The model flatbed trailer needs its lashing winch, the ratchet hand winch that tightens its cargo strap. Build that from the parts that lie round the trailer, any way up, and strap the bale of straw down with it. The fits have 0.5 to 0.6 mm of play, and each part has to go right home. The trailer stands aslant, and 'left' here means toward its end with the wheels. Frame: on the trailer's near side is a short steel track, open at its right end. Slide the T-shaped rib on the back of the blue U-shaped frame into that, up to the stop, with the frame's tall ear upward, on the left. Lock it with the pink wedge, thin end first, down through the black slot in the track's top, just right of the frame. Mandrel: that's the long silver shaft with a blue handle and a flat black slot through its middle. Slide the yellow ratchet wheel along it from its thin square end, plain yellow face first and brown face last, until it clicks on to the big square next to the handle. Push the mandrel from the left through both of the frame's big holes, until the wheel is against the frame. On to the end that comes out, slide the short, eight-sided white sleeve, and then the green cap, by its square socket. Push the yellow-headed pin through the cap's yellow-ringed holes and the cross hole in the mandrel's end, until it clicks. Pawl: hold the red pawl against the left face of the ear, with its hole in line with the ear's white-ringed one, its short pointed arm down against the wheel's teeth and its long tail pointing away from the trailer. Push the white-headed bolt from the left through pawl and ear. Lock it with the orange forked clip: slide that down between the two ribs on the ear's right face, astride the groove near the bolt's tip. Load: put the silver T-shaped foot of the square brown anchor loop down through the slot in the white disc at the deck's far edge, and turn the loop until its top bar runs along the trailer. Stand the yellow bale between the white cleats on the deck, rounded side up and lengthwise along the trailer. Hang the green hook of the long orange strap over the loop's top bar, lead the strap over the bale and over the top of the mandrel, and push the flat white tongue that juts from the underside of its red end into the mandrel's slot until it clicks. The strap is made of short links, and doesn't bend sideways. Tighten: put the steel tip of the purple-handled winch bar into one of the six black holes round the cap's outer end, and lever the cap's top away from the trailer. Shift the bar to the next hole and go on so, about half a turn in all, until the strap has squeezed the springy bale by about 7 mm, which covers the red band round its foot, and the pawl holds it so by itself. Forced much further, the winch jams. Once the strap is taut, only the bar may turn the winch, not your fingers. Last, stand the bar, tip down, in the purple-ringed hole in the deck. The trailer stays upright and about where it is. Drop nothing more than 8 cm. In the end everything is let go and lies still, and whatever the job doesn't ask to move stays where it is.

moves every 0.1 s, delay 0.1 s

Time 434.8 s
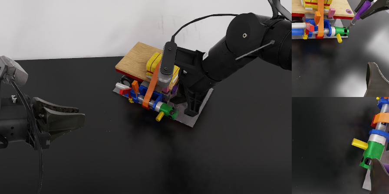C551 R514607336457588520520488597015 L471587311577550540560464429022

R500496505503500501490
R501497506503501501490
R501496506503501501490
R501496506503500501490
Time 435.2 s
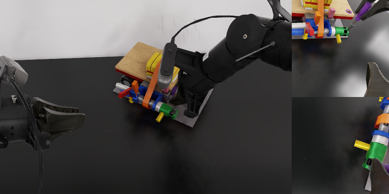C551 R514607336457588520520488597014 L471587311577550540560464429022

R501497506
R501497505
R500498503
R500498501
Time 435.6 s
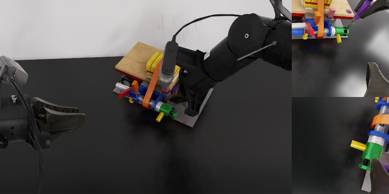C551 R514607337456587522520486597014 L471587311577550540560464429022

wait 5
R500501500
R500502501
R500504501
R499505501
R499507501
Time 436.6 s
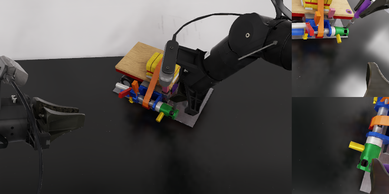C551 R514606337456587523520485597014 L471587311577550540560464429022

R499510500
R498512500
R499514500
R499514500
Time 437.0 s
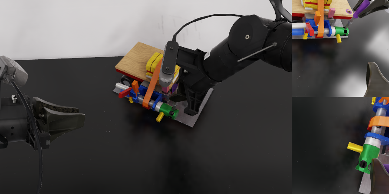C551 R514607338455586524521484597014 L471587311577550540560464429022

R499515499
R499516499
R500516499
R500517499
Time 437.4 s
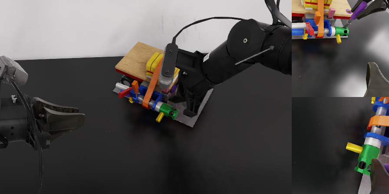C551 R514609338455586524521483596014 L471587311577550540560464429022

R500518499
R500500500500500500490
hold
hold
